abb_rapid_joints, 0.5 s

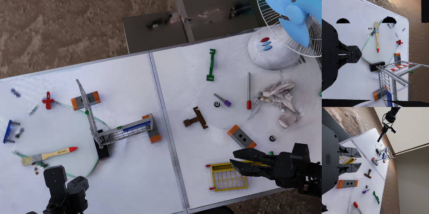R joints 55 -17 -29 -133 -20 21 55, 254 -251 124, 55 66 -51, 65 -72 -23, 23. L joints -34 74 -73 -128 97 19 49, 356 214 53, 45 -9 -89, -15 -99 2, 0. Camera 150 21 1112, 32 -11 -94, -33 -94 0
T_ROB_R: MoveAbsJ [54.6,-17.4,-29.2,-132.8,-20.0,20.6,54.9], vmax, fine, tool0;
T_ROB_R: g_MoveTo 23.2;
T_ROB_L: MoveAbsJ [-33.9,74.2,-72.7,-128.3,97.4,19.0,49.5], vmax, fine, tool0;
T_ROB_L: g_MoveTo 0.0;

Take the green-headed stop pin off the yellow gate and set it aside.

T_ROB_R: MoveAbsJ [54.7,-20.5,-31.9,-145.0,-24.7,47.1,37.5], vmax, fine, tool0;
T_ROB_R: g_MoveTo 24.2;
